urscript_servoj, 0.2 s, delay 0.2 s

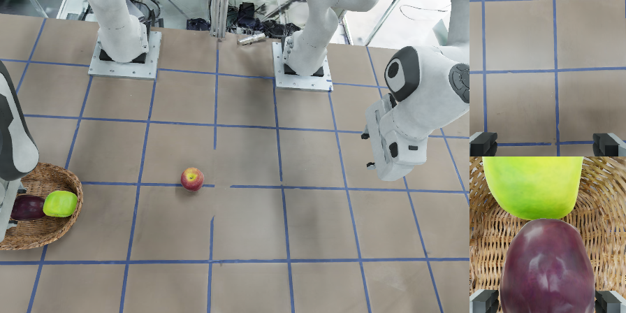R joints -21 45 7 -95 -7 138 -58, 653 -544 75, -2 2 -100, 100 3 -2, 77. L joints -12 3 16 -129 -1 132 -39, 523 407 267, -1 0 -100, 100 -3 -1, 77. Camera 809 -25 847, -40 11 -91, 0 99 12
servoj([-0.3731, 0.7900, 0.1264, -1.6529, -0.1162, 2.4077, -1.0113]) # right
rq_move(2) # right
servoj([-0.2148, 0.0446, 0.2795, -2.2594, -0.0125, 2.2994, -0.6809]) # left
rq_move(4) # left

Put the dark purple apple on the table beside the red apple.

servoj([-0.3437, 0.7793, 0.1145, -1.6914, -0.1251, 2.4636, -0.9581]) # right
rq_move(0) # right
rq_move(0) # left
